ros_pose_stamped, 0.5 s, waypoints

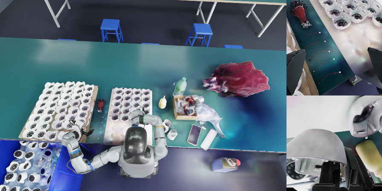R 319 -50 85, 30 -43 -86, 96 13 27, 5. L 164 342 209, 71 -40 -59, -45 -89 6, 82. Camera -192 -15 1181, 54 0 -84, 3 -100 3
right_pose: {position: {x: 0.3188, y: -0.0503, z: 0.0851}, orientation: {x: 0.657, y: 0.705, z: -0.057, w: 0.263}}
right_gripper: {position: 0.0052}
left_pose: {position: {x: 0.1641, y: 0.3424, z: 0.2095}, orientation: {x: 0.869, y: -0.195, z: 0.436, w: 0.132}}
left_gripper: {position: 0.0818}

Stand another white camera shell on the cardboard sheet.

right_pose: {position: {x: 0.3293, y: -0.0444, z: 0.0749}, orientation: {x: 0.683, y: 0.666, z: -0.064, w: 0.294}}
right_gripper: {position: 0.0000}
left_pose: {position: {x: 0.1641, y: 0.3423, z: 0.2095}, orientation: {x: 0.869, y: -0.195, z: 0.436, w: 0.132}}
